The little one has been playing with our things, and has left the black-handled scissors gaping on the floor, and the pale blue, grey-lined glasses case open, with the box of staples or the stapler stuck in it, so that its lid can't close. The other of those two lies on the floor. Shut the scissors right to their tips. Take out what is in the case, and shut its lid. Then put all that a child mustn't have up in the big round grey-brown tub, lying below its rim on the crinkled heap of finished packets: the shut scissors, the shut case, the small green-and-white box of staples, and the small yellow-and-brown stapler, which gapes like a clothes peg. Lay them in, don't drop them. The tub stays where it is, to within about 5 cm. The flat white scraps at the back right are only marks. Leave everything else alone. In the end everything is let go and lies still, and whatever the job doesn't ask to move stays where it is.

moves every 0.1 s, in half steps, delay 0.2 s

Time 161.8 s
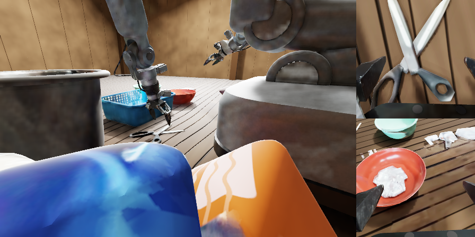C520 R552512555444558559573501569101e671446467 L483571421521596520571499430099e451414378

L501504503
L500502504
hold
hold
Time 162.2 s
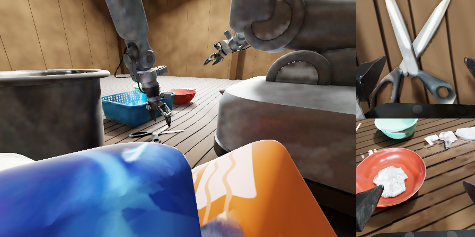C520 R552512555444558559573501569101e671446467 L483572421521596521571500429099e451415378

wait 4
L479502488494498506500
L460502473489496510500
L453502469487496511500
L457502471488496509500
L464502478490496508500
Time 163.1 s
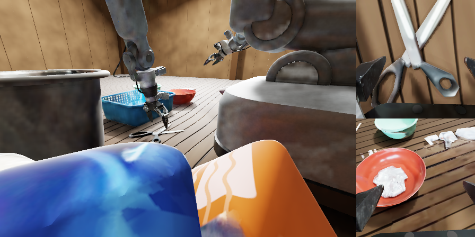C520 R552512555444558559573501569101e671446467 L480573419517597518572500430099e451415378

L474500482493496508500
L480500486494498506500e499498490
L482500487495498504500e499500490
L487500490
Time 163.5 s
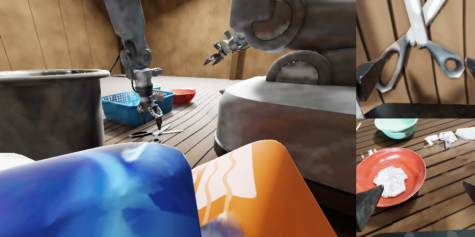C520 R552512555444558559573501569101e671446467 L472573414510599511574500433099e451413379

L488500488496498502500
L487500487495498504500
L486500489
L486500492496500502500
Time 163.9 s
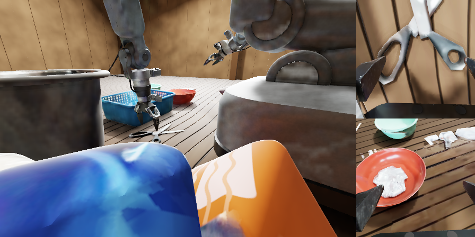C520 R552512555444558559573501569101e671446467 L469574412508599508575500434099e451413378

L490500494
L496500495
L498500496
hold
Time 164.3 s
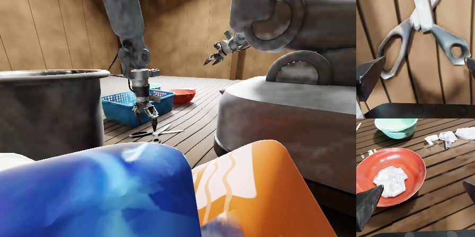C520 R552512555444558559573501569101e671446467 L468574411506600507575500434099e451413378

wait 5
L501516498
L504532498
L507532497
L504526500
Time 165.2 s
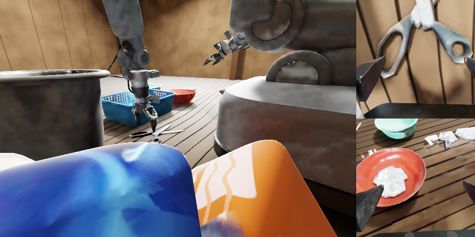C520 R552512555444558559573501569101e671446467 L467575411506600506575500434099e451414379

L501522505
L504520505
L502516504
L501510503
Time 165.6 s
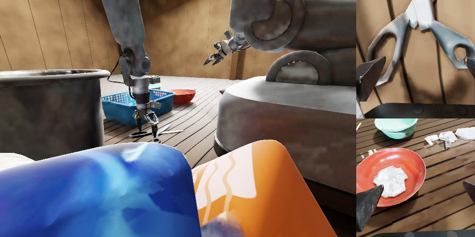C520 R552512555444558559573501569101e671446467 L468581410506600506575499434099e453419380

L501510505
L503514507
L504516505
L503512502
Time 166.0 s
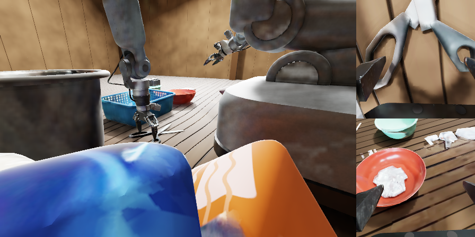C520 R552512555444558559573501569101e671446467 L467583410506600506575499434099e453421381

L503506502
L502502504
L502500504
L504500505
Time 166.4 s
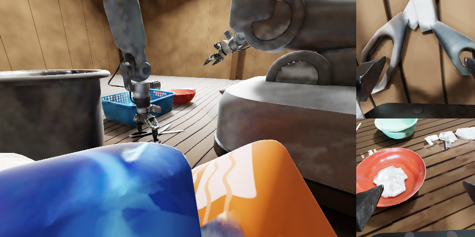C520 R552512555444558559573501569101e671446467 L468585410506600506575499434099e454423381

L503500502
hold
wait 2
L500496500500500500460
L500492500500500500460
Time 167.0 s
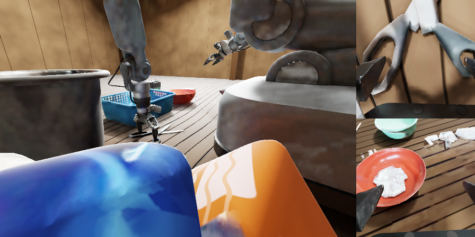C520 R552512555444558559573501569101e671446467 L468585410506600506575500434099e454423381

L498490499500500500460
L501490494500500500460
L498490492499500502460
L497490493499500502460
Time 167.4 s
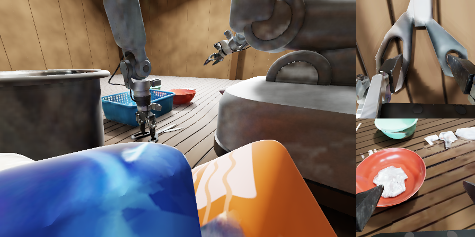C520 R552512555444558559573501569101e671446467 L468583411506600507575500434053e453421381

L497494498500502500469
L495498497499502502479
L495500497499500502479
L496500500500500500479
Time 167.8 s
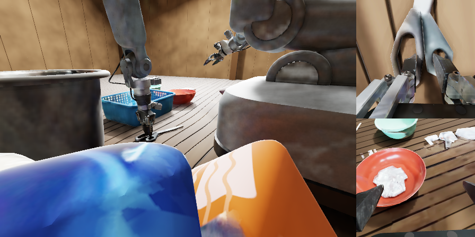C520 R552512555444558559573501569101e671446467 L469582411506600507575500433022e453420380

hold
hold
hold
hold
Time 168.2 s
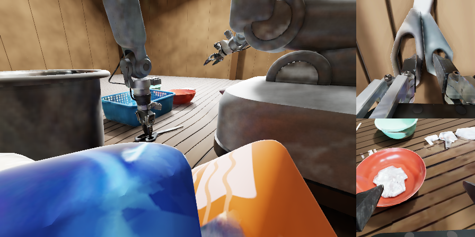C520 R552512555444558559573501569101e671446467 L468582411506600507575500433022e453420380

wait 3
L500500500500500500509
L500502500
L500504500
L503504499
L504504500
L503502499
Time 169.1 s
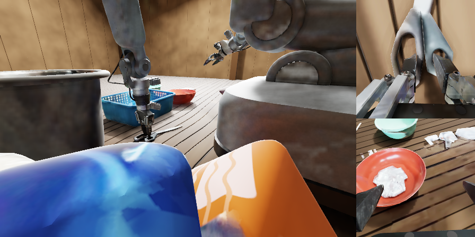C520 R552512555444558559573501569101e671446467 L467582410506600507575500433023e453420380

hold
L503502499
L503502499
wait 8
L503502499500500500490
hold
hold
hold
hold
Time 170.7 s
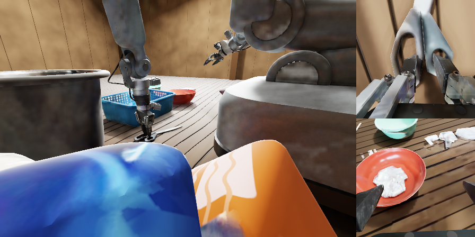C520 R552512555444558559573501569101e671446467 L467582410506600507575500433023e453420380

L508482498
L511462497
L513450498
L512448500
L510468499
L504488500
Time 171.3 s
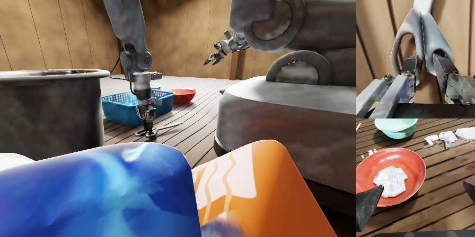C520 R552512555444558559573501569101e671446467 L469575410506600507575500433023e452415378

hold
hold
hold
hold
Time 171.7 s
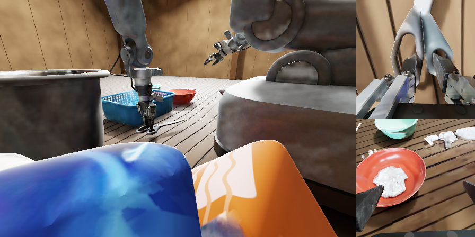C520 R552512555444558559573501569101e671446467 L470572410506600507575500433023e451411377

hold
L504468498500494500490
L509438496500490500490
L507408497500486500490
L502390492501480498490
L492384490501478498490e503414410
L489386487501478498490e511418408
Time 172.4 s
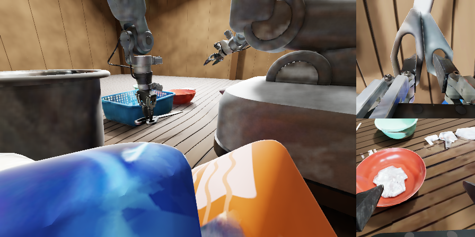C520 R552512555444558559573501569101e671446467 L470559408504600507580500440023e450401370

L485384493503478499490
L482384491501478498490
L479386488501476498490
L476388486502476501490
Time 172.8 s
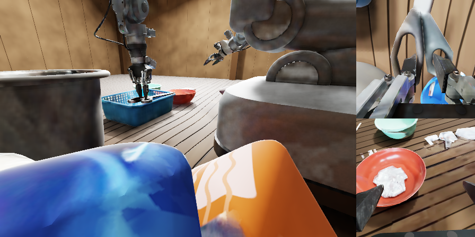C520 R552512555444558559573501569101e671446467 L466535405504600507589500455023e453384352

L473388483502476501490e548418436
L470390484502476501490e554416449
L459390480502470501490
L460392478500464500490
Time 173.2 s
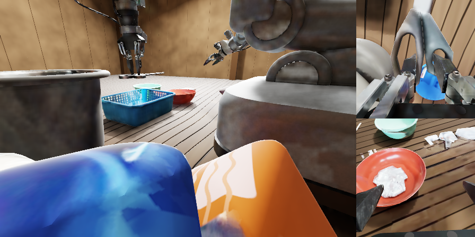C520 R552512555444558559573501569101e671446467 L461513401503600508596500472023e461368337

L452396478502464501490e564438457
L451398480502464501490e565430474
L451414477501468503490
L453432481501474503490
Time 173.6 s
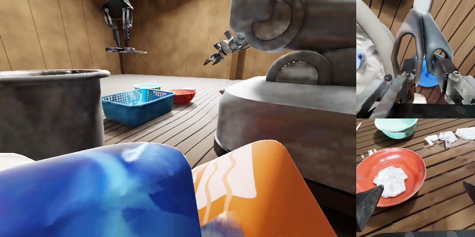C520 R552512555444558559573501569101e671446467 L454491396502600508600499497023e473356326

L476464490500486500490e525466508
L486488496e511478513
L499500497
L500500500
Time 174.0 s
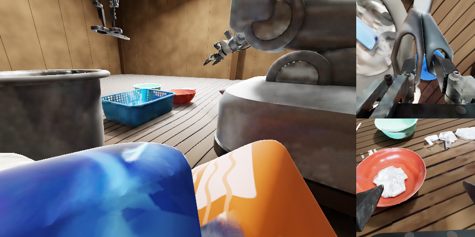C520 R552512555444558559573501569101e671446467 L447480393499600508599500512023e481348324

hold
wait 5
L483514490500490500490
L466528479500482500490
L451540468499476502490e483498527
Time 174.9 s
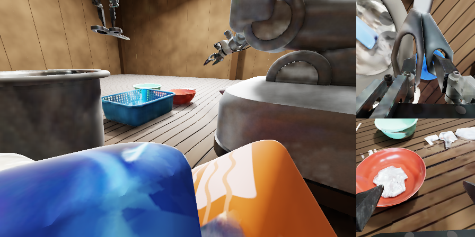C520 R552512555444558559573501569101e671446467 L447480393499600508599500512023e481348325

L448544466499472502490e481492540
L457534467497478501490
L459534468497478501490
L450538470499474502490e477508530
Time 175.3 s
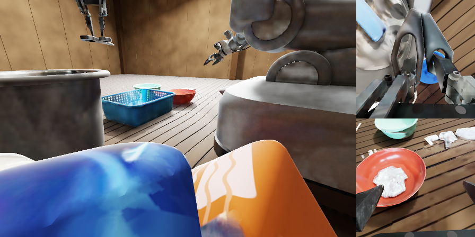C520 R552512555444558559573501569101e671446467 L438487388498600509596500529022e477348330

L458534472500480500490e479500539
L455534466497480501490
L451540466498474499490
L458534470497480501490
